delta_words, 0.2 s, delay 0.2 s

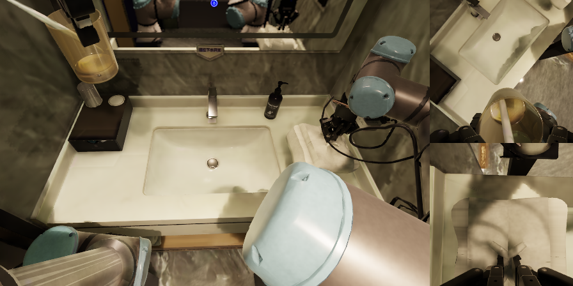R 391 556 442, 1 100 0, -100 1 -7, 14. L -191 162 318, 0 100 0, 67 0 -74, 72. Camera 763, 2 80 60, 100 -3 0

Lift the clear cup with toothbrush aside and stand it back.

R right 28 down 52 near 53 tipaway 0 close 14 L right 0 tipaway 0 close 40
